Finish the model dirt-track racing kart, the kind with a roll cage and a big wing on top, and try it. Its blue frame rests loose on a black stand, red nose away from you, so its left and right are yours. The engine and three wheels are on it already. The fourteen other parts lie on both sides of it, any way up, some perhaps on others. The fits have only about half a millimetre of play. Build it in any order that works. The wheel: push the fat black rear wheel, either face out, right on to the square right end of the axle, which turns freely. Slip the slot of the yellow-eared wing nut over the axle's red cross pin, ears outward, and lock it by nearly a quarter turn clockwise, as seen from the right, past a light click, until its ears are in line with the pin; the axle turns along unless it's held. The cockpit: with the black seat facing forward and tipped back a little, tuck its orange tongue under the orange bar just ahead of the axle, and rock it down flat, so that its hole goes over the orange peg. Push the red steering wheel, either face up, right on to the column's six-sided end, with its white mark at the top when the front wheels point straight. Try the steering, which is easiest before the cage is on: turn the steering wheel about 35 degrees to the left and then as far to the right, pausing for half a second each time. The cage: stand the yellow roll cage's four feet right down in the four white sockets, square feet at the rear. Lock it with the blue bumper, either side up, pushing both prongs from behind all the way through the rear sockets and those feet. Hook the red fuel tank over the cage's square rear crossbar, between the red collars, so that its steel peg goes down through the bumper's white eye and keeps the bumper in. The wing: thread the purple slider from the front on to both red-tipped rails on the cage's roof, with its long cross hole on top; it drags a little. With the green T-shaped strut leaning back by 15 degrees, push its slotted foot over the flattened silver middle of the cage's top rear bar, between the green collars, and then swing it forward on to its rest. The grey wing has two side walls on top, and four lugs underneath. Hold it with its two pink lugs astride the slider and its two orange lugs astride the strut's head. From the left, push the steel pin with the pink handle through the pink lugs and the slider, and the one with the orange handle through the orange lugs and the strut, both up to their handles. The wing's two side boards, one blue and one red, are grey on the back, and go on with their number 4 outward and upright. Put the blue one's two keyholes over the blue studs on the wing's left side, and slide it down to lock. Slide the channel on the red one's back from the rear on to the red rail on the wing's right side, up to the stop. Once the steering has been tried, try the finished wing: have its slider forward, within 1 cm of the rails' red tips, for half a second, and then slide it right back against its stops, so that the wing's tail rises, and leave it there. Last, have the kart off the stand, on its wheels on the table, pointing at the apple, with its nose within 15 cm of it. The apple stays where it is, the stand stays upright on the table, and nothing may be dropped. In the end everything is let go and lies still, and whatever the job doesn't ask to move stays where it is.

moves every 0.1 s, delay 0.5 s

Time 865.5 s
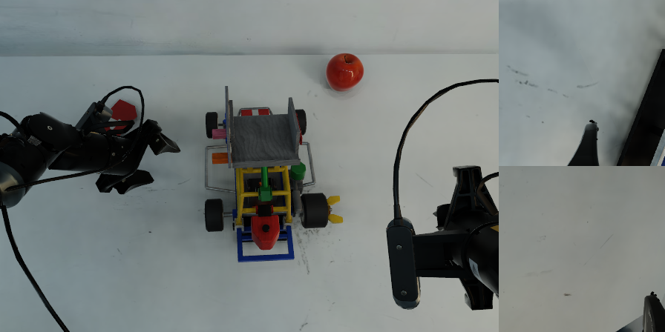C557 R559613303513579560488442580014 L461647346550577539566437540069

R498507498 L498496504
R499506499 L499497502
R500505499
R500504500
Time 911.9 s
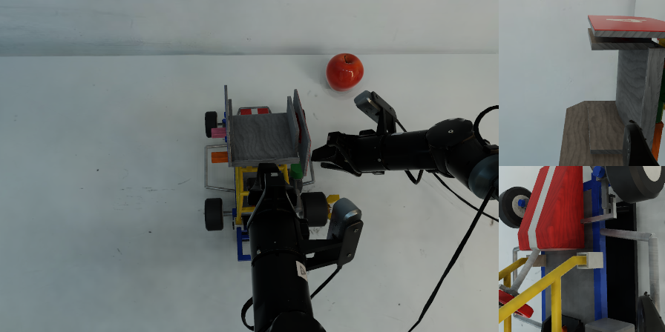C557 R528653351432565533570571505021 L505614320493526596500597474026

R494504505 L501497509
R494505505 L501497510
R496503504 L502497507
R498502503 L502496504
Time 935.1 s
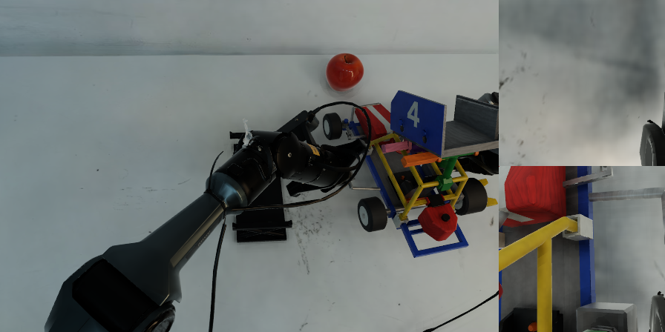C557 R586654349451581531587546517006 L542652342563572528570431518006

R501497508505501500495 L502497510506500497494
R501494508505501500495 L501494509506500498494
R501493507504501501495 L501492508504500498494
R501495506503501501495 L501493507503500498494
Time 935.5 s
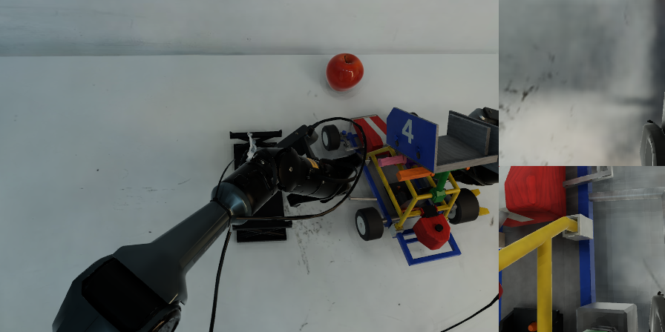C557 R586662349450581532587546518006 L542661341563572528571431518006

R501497505 L501495506503500498494
R501496504 L501495505
R501499503 L501497504
R501501502 L501499504
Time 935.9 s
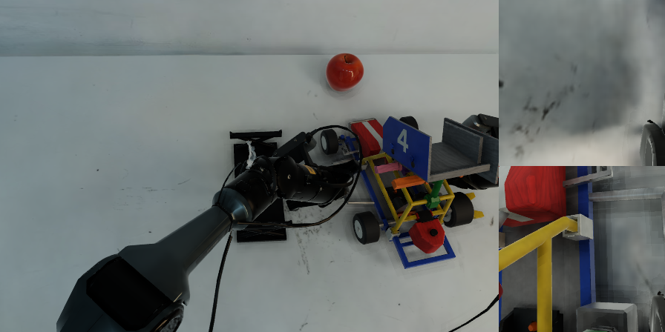C557 R587666350451580534587545519006 L543665342563571530570431516006

R500501502 L501499504
R500501501 L501498504
L501498504
L501498503
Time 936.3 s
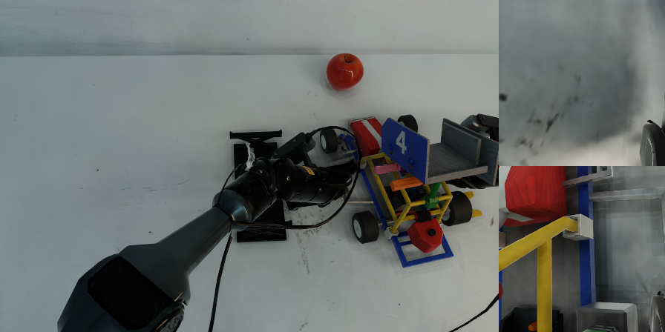C557 R587666350451580535587544520006 L543665343564570531570430515006

L501498504
L501498503
L501498503
L501498502
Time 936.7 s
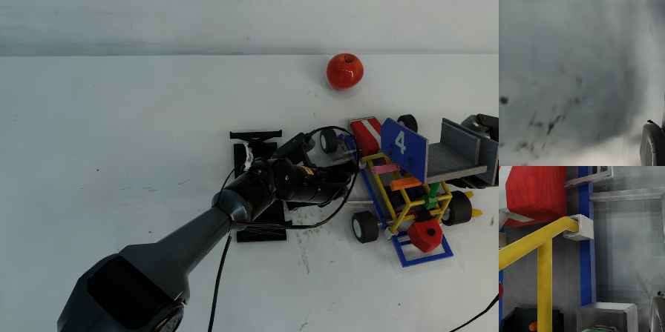C557 R587666351451580535587545520006 L543665343564570531569429515006

L501498502
L501498501
L501499501
L501499501
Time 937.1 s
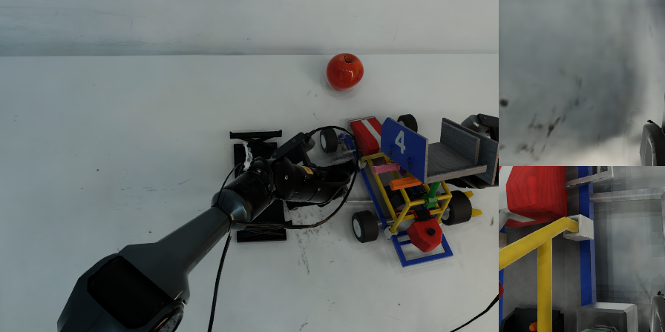C557 R586666351451579536587545520006 L543665343565570531569429515006

hold
hold
hold
R500501500500500500515 L501499500500500500514
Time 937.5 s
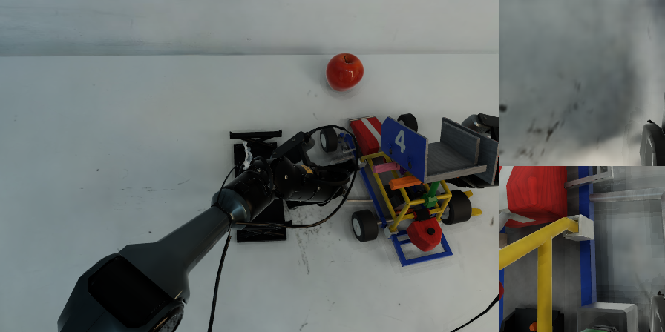C557 R587666351451579536587545520006 L543665344565569532569429514006

R500501500500500500515 L501499500500500500514
R500501500500500500511 L501498500500500500510
hold
R500497500 L497501500
R500498500 L497501499
R500498500 L497501499
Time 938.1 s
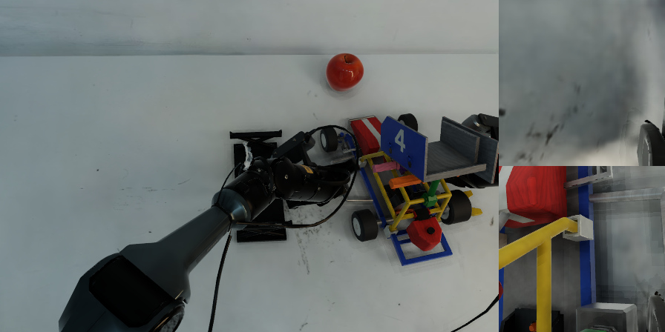C557 R587667351451579536587546519014 L543665344565569532569429514014

R500498500 L497501499
R500498500 L497501499
L498501499
hold
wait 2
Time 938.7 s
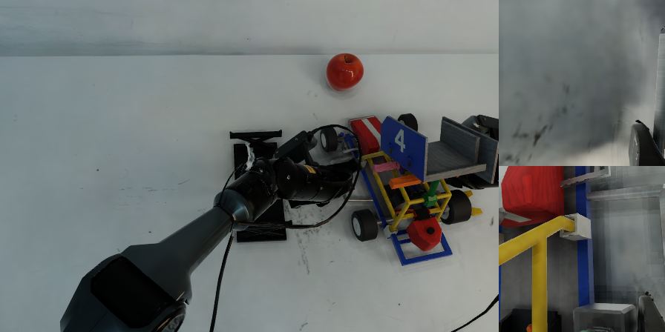C557 R587667351450579536587546519020 L544665344565569532569428514019

hold
hold
hold
hold
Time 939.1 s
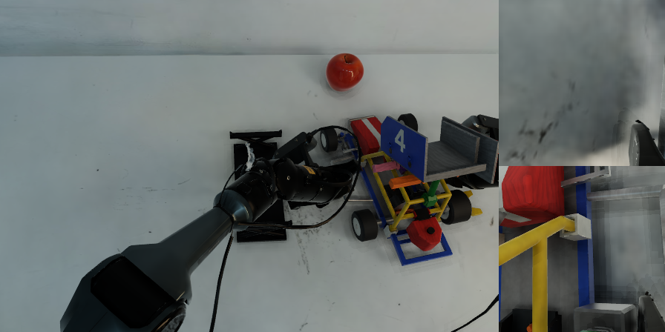C557 R587667351450579536587546519020 L543665344565569532569429514019

R503496497 L495496498
R506492495 L490491496
R512483492 L484480494
R516477488 L481469494
R522470487 L483457495
R527466489 L488449496
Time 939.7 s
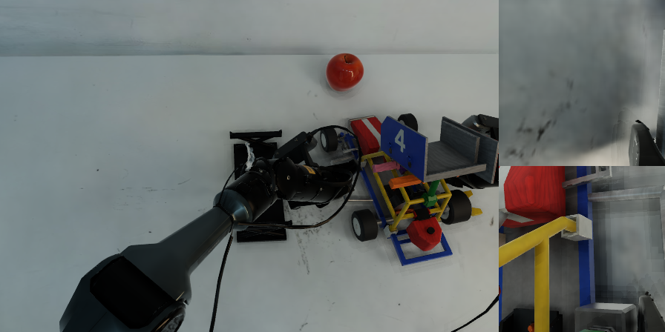C557 R587667351451579536587546519020 L543665343565569532569429514019

R526468492 L491454496
R523472493 L493460497
R513484494 L496475500
R505493496 L498487502
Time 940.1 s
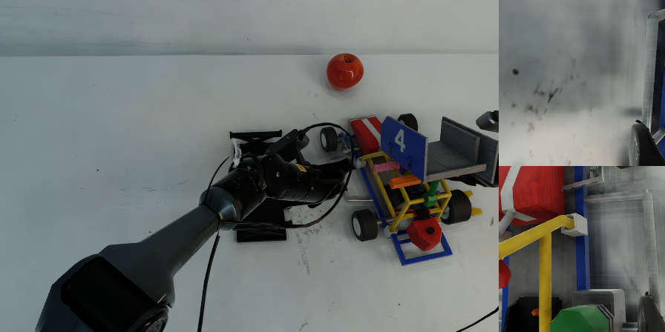C557 R591661349451579538587545519020 L538658341564570531569429514019

R501498497 L499495503
R500499498 L499498503
L500498503
L500498503
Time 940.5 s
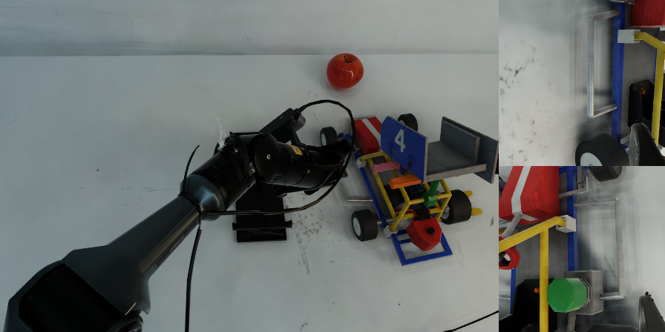C557 R599651348451578538587545519020 L536644339565569531569429514019

L500498502
hold
hold
hold
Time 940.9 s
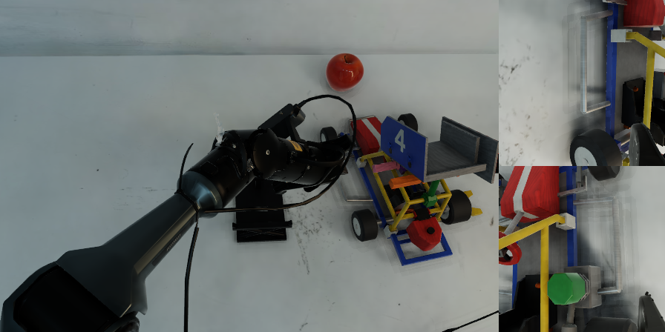C557 R600650347450578537587546519020 L535642339565570531569429514019

hold
hold
hold
hold
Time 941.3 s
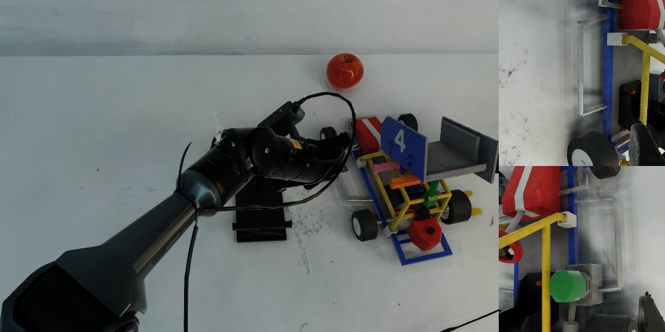C557 R600650347450579537587546519020 L535641339565569532569429514019

hold
hold
hold
hold
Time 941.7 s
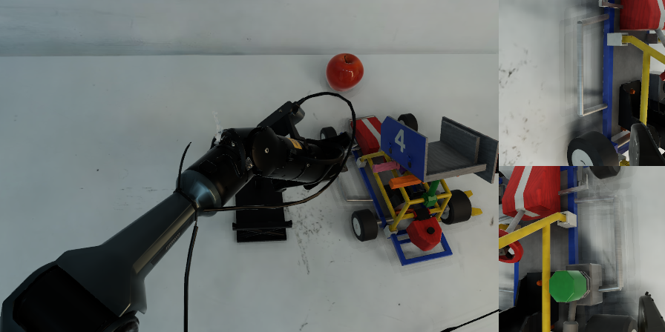C557 R600650347450579536587546519020 L535641339565569532569429514019

hold
hold
hold
hold
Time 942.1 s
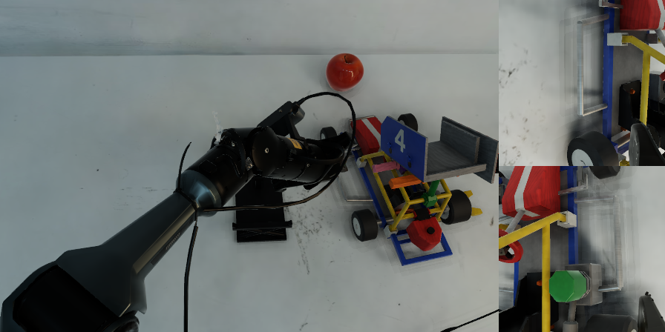C557 R600650347450579536587546519020 L535641339565569532569429514019

done
